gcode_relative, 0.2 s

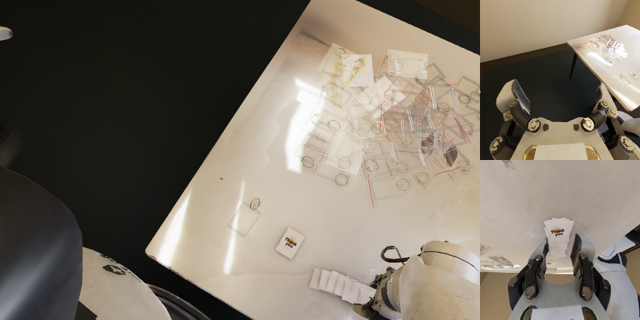R 359 -307 26, -4 15 -99, -98 -18 1, 44. L 354 458 309, 90 -34 -28, -35 -94 2, 126. Camera 115 -188 962, 33 23 -92, 57 -82 0

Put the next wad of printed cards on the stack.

T1 G91 G1 X1.1 Y-1.9 Z-4.9 A-0.4 B0.7 C0.0 S44.6
